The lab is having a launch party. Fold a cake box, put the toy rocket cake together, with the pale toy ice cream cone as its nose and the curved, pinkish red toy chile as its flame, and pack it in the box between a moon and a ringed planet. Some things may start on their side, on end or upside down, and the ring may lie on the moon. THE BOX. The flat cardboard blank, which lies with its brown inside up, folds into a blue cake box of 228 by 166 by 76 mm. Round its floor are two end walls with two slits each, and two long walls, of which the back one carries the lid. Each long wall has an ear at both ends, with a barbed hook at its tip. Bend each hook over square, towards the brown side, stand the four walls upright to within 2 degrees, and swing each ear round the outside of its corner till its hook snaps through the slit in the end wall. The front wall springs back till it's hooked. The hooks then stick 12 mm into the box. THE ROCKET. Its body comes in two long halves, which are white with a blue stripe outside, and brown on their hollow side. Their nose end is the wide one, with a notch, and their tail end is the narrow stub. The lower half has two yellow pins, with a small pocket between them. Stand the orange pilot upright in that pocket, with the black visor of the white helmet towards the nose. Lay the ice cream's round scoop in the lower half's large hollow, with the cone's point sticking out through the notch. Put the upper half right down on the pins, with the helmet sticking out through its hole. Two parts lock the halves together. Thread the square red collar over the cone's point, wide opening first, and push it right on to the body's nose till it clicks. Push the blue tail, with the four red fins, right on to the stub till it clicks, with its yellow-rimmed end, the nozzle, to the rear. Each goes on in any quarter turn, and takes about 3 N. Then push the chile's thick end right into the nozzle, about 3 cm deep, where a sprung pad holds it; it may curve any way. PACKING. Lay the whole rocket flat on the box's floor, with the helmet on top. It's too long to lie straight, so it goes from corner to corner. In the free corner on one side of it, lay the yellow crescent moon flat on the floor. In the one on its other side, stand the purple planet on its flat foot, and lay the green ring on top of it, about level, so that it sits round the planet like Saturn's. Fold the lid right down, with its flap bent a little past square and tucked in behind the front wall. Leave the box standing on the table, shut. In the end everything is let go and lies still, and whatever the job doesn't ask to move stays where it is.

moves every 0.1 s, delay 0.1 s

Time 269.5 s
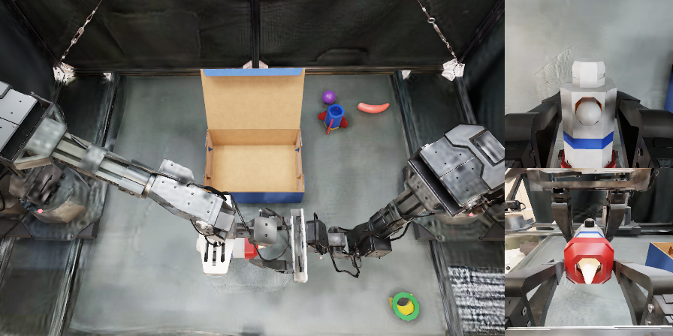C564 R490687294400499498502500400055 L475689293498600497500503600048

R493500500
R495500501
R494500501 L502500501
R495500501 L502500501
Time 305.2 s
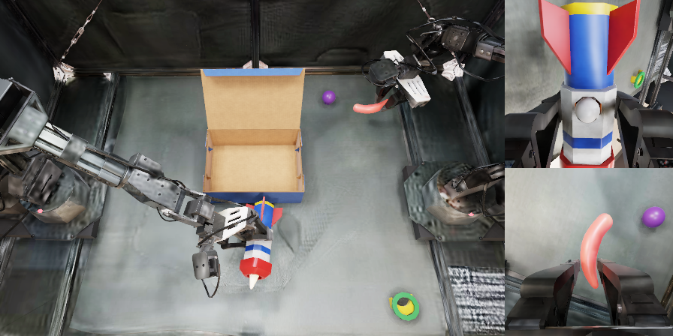C564 R572686381470595491537502407019 L499689296570569481571429501047

R487486471506494493490 L496494493511510502490
R488488474506494494490 L497494494510509502490
R487489472506493494490 L497494494509510502490
R487489471507494494490 L496494494510512503490
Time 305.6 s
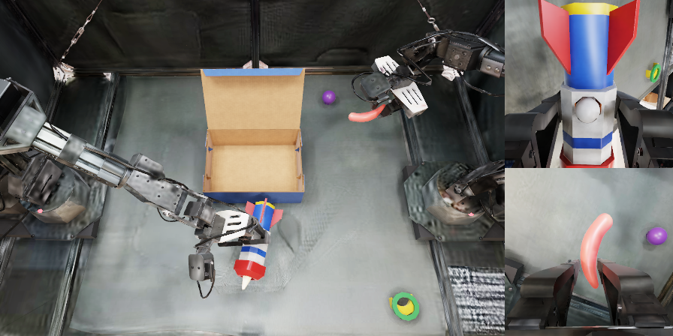C564 R567680372478597496543506410019 L497690296564575483573434484047

R488491473506494495490 L497494494508509502490
R487494472506493496490 L496493494508509503490
R485495471507492495490 L496494494509511503490
R485497473506492495490 L496493494508510502490
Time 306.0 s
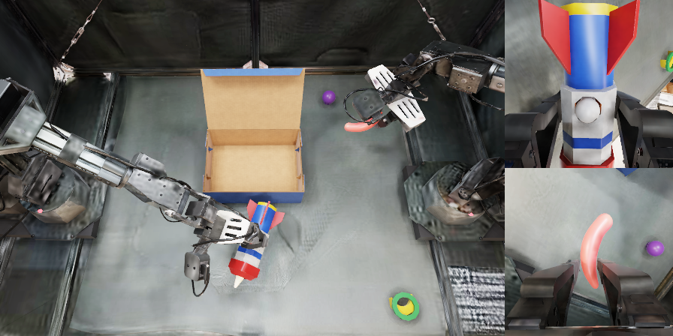C564 R562676363483598503550512414019 L495691296558580484573440467047

R485496472507491496490 L496493494508510503490
R484494471508492498490 L495493494509512503490
R485494474507492499490 L495494494508511503490
R484496473508492498490 L495494494507511503490
